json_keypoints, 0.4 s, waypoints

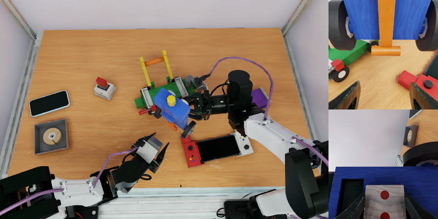R 286 -55 211, -8 99 -9, 11 -8 -99, 36. L 215 4 116, 77 -59 -24, -62 -79 -3, 52. Camera 0 -3 863, 40 -1 -92, -1 -100 1
{"right": {"points": [295.5, -173.8, 221.7, 283.4, -52.3, 238.4, 289.5, -56.9, 183.2]}, "left": {"points": [122.3, 75.3, 145.0, 192.5, -24.1, 115.4, 236.7, 32.5, 117.4]}}

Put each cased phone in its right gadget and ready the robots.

{"right": {"points": [296.6, -173.7, 221.9, 286.2, -52.6, 232.4, 290.7, -56.6, 188.1]}, "left": {"points": [127.1, 73.1, 147.9, 196.8, -28.0, 122.5, 241.7, 28.9, 122.8]}}
